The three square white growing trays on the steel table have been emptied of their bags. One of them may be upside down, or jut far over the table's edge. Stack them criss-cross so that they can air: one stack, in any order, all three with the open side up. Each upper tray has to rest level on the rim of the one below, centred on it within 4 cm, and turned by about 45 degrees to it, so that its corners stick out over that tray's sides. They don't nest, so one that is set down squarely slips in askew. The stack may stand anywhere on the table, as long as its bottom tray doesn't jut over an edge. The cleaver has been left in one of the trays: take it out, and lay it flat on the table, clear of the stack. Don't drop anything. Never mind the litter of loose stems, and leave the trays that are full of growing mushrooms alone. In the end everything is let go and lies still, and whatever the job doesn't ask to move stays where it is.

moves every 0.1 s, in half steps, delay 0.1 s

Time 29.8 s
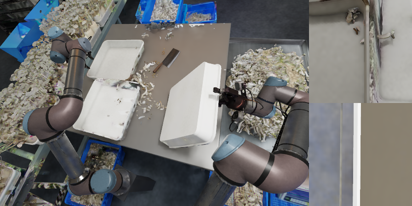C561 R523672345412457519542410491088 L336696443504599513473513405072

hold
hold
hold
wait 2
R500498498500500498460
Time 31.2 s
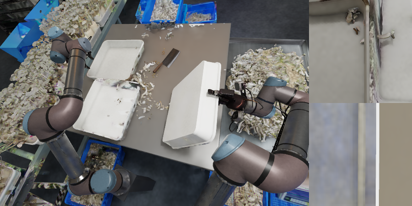C561 R523672345412457519542410491031 L336696443504599513473513405072

R502500500500500500476
R498484500499500492490
R494468503496500482490
R488444503495500470490
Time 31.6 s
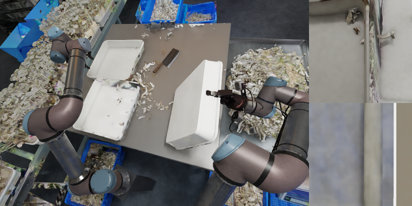C561 R523671345412457519542410491010 L336696443504599513473513405072

R484424504491500461490
R480422504491500455490
R478426505490500451490
R479438507490500453490
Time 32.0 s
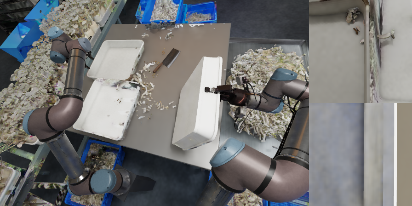C561 R521664345406471520528404494010 L336696443504599513473513405072

R481448506491502457490
R487464506494502468490
R491476505495502478490
R494486503499502488490
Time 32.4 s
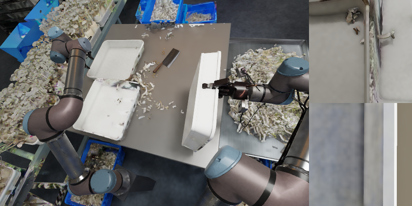C561 R519658345403489521511401498010 L336696443504599513473513405072

R496492502499500494490
R498496502
hold
hold
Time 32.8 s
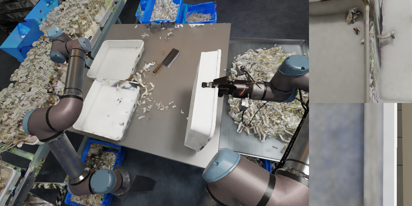C561 R518656346402493521507400499010 L336696443504599513473513405072

hold
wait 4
R496504500497500492490
R492504501496500484490
R486508504493500473490
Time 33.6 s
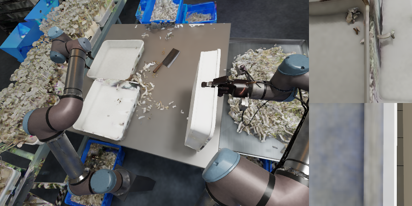C561 R518656346402494521506400499010 L336696443504599513473513405072

R482506502491500461490
R478512505491502455490
R476518505490502451490
R453526512490502449490
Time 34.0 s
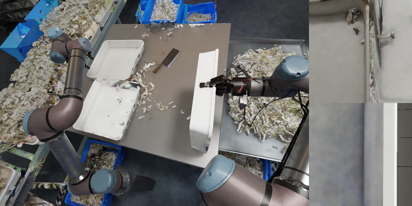C561 R516658346402508520492400502010 L336696443504599513473513405072

R429530516490502449490
R396534524490502447490
R369538531490502447490
R351544535490502447490
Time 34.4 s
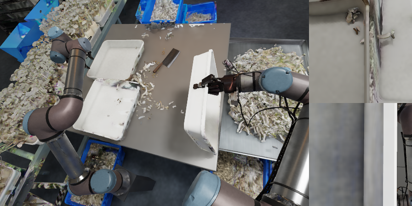C561 R508662348406530519471405507010 L336696443504599513473513405072

R339552539490502447490
R333560539490504445490
R329568540490504445490
R333580539489504443490
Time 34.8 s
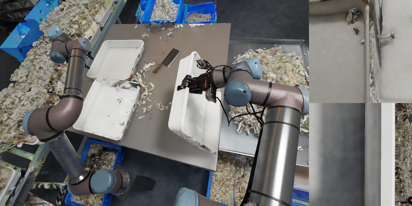C561 R490669352416551517450414511011 L336696443504599513473513405072

R337590539491504443490
R342602541491502443490
R348614540489502443490
R356624539490502445490
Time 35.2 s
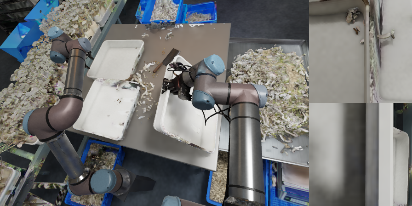C561 R470680357430570514431429515011 L336696443504599513473513405072

R363630538490502445490
R373640537490502445490
R381646536490502445490
R391656533490502445490
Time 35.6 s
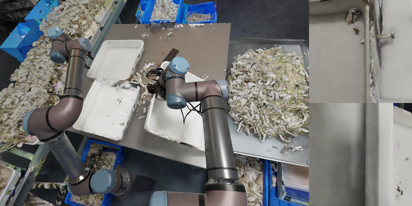C561 R454696361449585510417448519011 L336696443504599513473513405072

R399662530489502443490
R410668527490502445490
R418672526490502445490
R430678522490502445490
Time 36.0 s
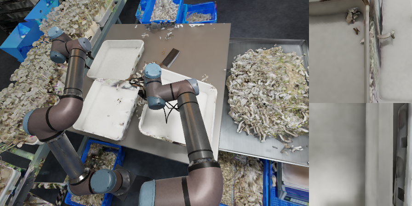C561 R441715364470595506407469521011 L336696443504599513473513405072

R438682521490500445490
R448680516490500447490
R455676513490500449490
R467650510491500457490
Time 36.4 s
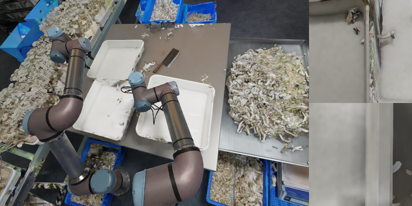C561 R433737367492600501403492522011 L336696443504599513473513405072

R477624507494500464490
R487594506495500474490
R492570503498500480490
R494554503498500486490
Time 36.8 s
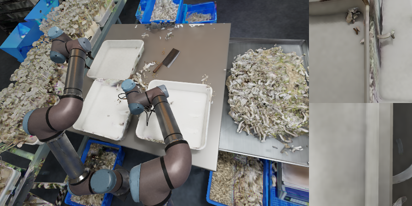C561 R430753368508600498403508522011 L336696443504599513473513405072

R496546502499500488490
R498532502499502492490
R500520502
R500512502
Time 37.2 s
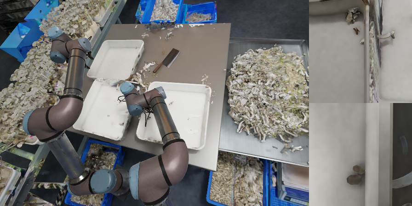C561 R430758368513599497403513522011 L336696443504599513473513405072

R500506502
hold
hold
hold
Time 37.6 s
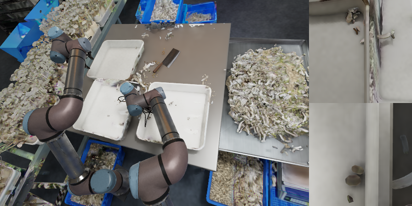C561 R430759368514599496404514523011 L336696443504599513473513405072

hold
hold
R500498500500498500540
R500498500500498500540
R500498500500498500540
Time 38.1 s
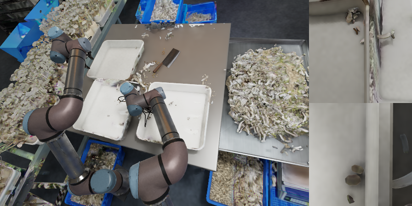C561 R430760368514599497404515523011 L336696443504599513473513405072

R500498500500500500540
R498482500500500502540
R496468500500500502537
R490434501500500502522
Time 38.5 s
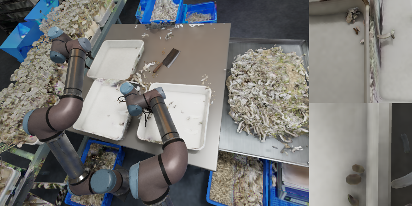C561 R430759368514599497404515522051 L336696443504599513473513405072

R486402504500500502521
R464382502501502506514
R442368503503504512500
R409396500507506521500
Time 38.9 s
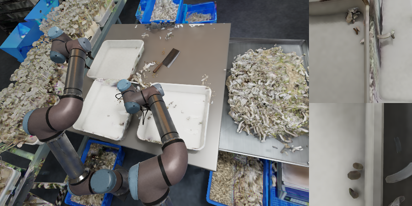C561 R428750369513599497403514522072 L336696443504599513473513405072

R381428500508508531500
R367462497510508537500
R357488497511510539500
R375500496510508535500
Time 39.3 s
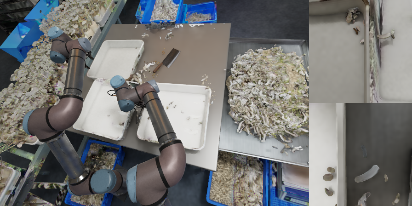C561 R415740369502600500403502525072 L336696443504599513473513405072

R393506496508508531500
R427508496505504522500
R453506497502502514500
R475504497501502508500
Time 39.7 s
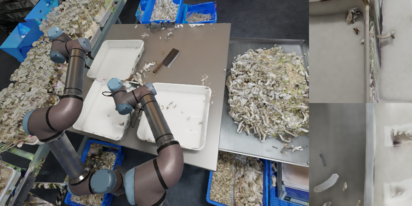C561 R402740369489599504405489528072 L336696443504599513473513405072

R488504497
R494506499
R498504498
hold
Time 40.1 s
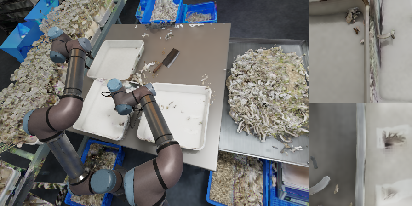C561 R400740369487599504405486528072 L336696443504599513473513405072

hold
hold
hold
hold
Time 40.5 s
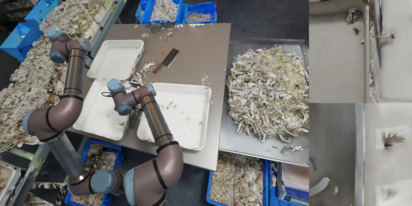C561 R400741368487599504405486529072 L336696443504599513473513405072

hold
R498516500
R498532500
R496556502
R494578503
R492590503
R492596503
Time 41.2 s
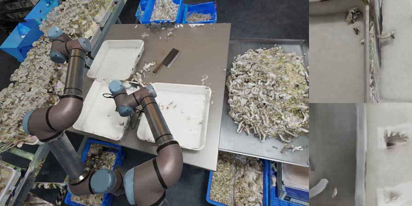C561 R399746369486599504405486529072 L336696443504599513473513405072

R494584501
R494570501
R496552500
R496540500
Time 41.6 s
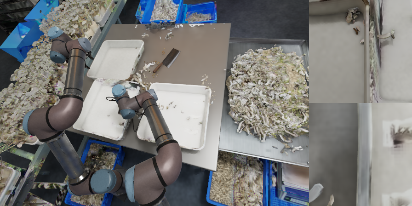C561 R399756369486599504405486529072 L336696443504599513473513405072

R498528500
R498520500
R498512500
R500508500
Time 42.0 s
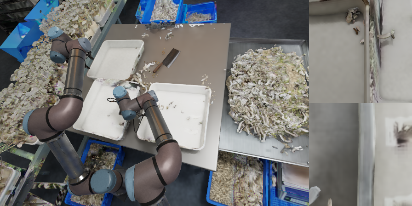C561 R398759369486599504405486529072 L336696443504599513473513405072

R500506500
R500504500
hold
hold
